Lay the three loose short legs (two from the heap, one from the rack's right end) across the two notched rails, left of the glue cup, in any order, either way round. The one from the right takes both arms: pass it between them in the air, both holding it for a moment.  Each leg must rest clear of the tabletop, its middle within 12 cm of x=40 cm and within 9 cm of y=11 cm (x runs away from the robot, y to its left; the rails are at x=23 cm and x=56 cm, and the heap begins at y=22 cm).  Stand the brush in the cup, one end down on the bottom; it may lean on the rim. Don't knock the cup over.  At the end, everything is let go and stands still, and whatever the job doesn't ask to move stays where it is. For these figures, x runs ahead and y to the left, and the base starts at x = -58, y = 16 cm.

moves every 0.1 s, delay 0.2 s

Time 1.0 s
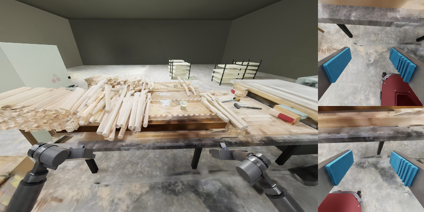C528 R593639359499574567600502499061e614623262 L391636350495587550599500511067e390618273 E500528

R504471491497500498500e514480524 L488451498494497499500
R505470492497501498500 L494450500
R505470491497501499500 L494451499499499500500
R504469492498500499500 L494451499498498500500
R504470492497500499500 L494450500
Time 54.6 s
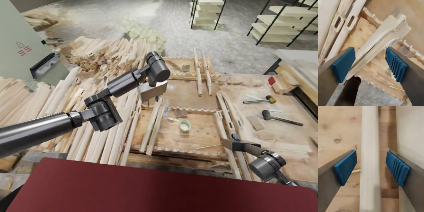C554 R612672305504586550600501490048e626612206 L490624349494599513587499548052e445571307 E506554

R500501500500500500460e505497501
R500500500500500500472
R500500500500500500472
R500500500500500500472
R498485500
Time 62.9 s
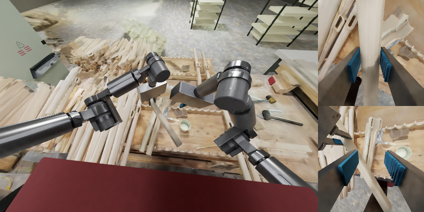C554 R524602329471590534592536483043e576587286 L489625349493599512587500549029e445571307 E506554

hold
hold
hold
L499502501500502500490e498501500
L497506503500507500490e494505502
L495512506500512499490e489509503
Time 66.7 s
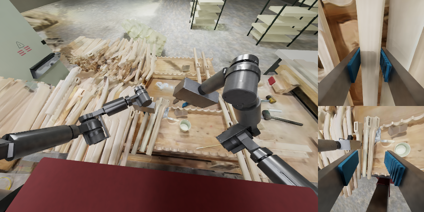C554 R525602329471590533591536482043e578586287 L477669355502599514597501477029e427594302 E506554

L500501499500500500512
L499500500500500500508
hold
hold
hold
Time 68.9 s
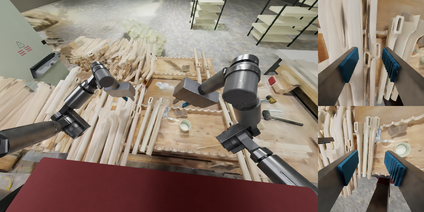C554 R525602329471590533591537481043e580589285 L452633362516596525599486490041e401592305 E506554

R545556499482524510500e525539475
R557572491478529509500e529544464
R567582479476532507500e532545455
R574585467476534506500e533542447
R577583455476534503500e532536442
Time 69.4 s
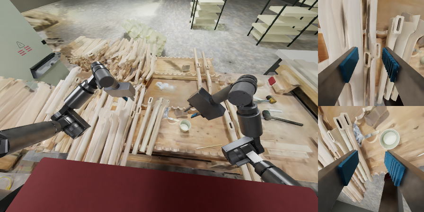C554 R550633326467593516564534431043e591605271 L452633362516596525599486490041e401592305 E506554

R574574447478531499500e529527443
R566559447483526497500e524518449
R551544453487519497500e518511459
R530525470492511498500e511505476
R512508489497504499500e504501492
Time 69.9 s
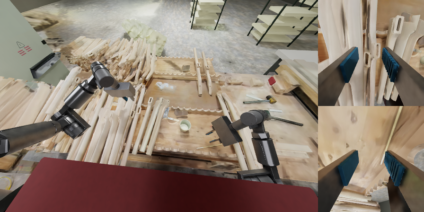C554 R587669301471596498517503401043e604619247 L452633362516596525599486490041e401592305 E506554

R502501498
hold
hold
hold
R501502500500500500479
R501503500500500500479
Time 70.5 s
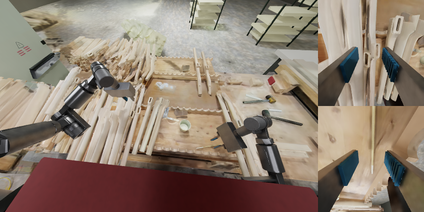C554 R590672298472596497513500401043e607620242 L452633362516596525599486490041e401592305 E506554

R501504499500500500493
R501504499
R501504500
R501504500
R501504500
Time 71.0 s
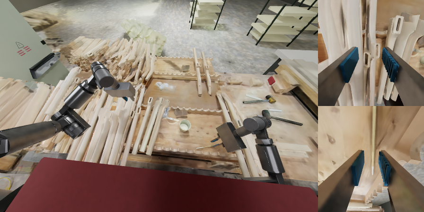C554 R590673299472596497513501401024e607620241 L452633362516596525599486490041e401592305 E506554

R501503500
R501503500
R501504500
R500504500
R500504499
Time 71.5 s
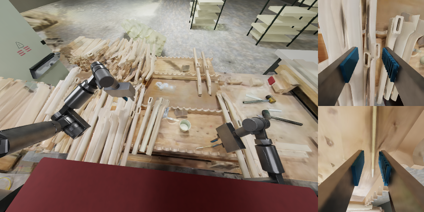C554 R590675299472596497513501401024e607620240 L452633362516596525599486490041e401592305 E506554

R501504499
R501504500
R501504500
R501504500
R501504500
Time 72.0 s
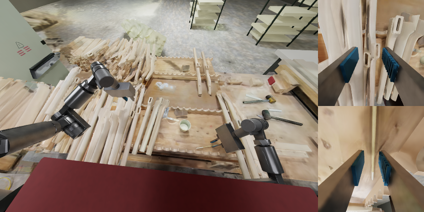C554 R591677299472596497513501401024e607620240 L452633362516596525599486490041e401592305 E506554

R501503500
R501503499
R501503499
R501503500
R500503500
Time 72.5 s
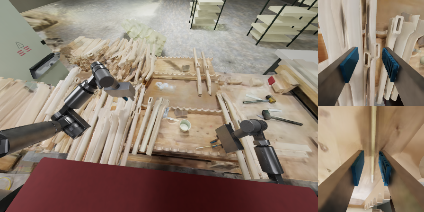C554 R591679298472596497513501401023e607621239 L452633362516596525599486490041e401592305 E506554

R500503500
R500503500
R500504500
R500504500
R500503500
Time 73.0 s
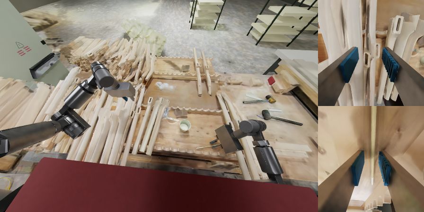C554 R591681298472596497513501401023e607621239 L452633362516596525599486490041e401592305 E506554

R500500500
R500500500
R500500500
R500499500
R500499499
R500498499
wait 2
R500500501500500500491
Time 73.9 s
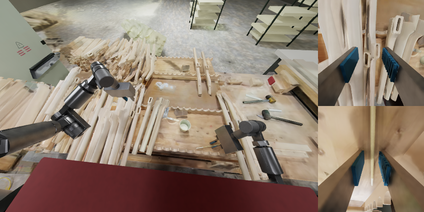C554 R591681298472596497513501401023e607621239 L452633362516596525599486490041e401592305 E506554

R501500501499501500491
R501500501499501500482
R500500500500500500484
R500500500500500500495
R500500500500500500495
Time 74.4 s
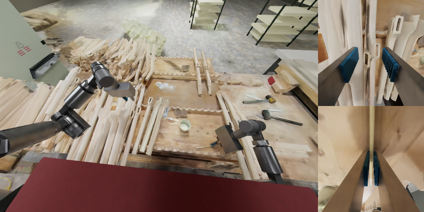C554 R592681298472596496513500401006e606621239 L452634362516596525599486490041e401592305 E506554

R500500500500500500495
R497491500501500493495
R495482499502500485495
R495480498502499483495
R495479499503499483495
R494479500503499483495
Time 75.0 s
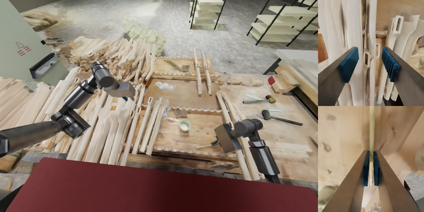C554 R591675298489599498512500401006e603621240 L452634362516596525599486490041e401592305 E506554

R494479500502500484495
R494479499502500484495
R494479500502499483495
R491478505503498484495
R488477510503497486495
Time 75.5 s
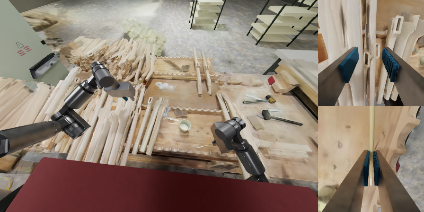C554 R588664297522598502513500401006e594620246 L452634362516596525599486490041e401592305 E506554

R482475520503494488495
R477474528504491489495
R475473532504490490495
R474472534503490491495
R473471535504490491495
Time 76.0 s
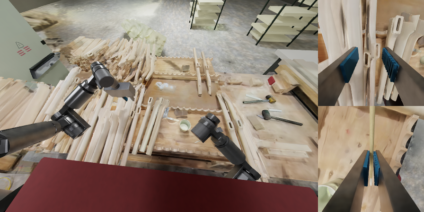C554 R578651309543590512525502403006e582614259 L452634362516596525599486490041e401592305 E506554

R474472535504490491495e483473531
R473472534504489491495e484471530
R473471535504489490495
R473472534504489491495
R473471534504489491495
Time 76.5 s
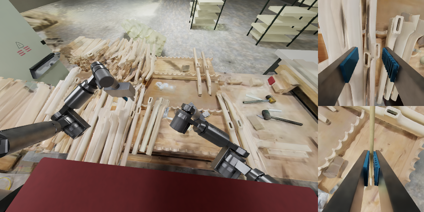C554 R564636327554579528544501410006e572601273 L452634362516596525599486490041e401592305 E506554

R485483520502495495495
R495495505
hold
hold
hold
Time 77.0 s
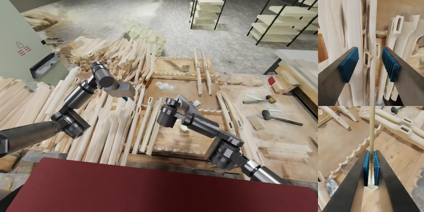C554 R556628336557574536553500415006e565592279 L452634362516596525599486490041e401592305 E506554

R501506500
R501512500
R500514500
R500514500
R501514500e506501502
R501513500e507500503
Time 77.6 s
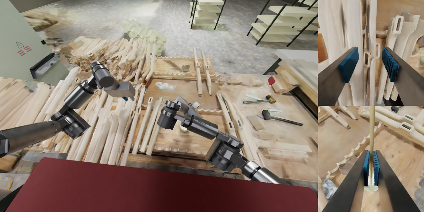C554 R557634336557574535553500415006e565594278 L452634362516596525599486490041e401592305 E506554

R501514500
R501512500
R501511500
R501513500
R500514500
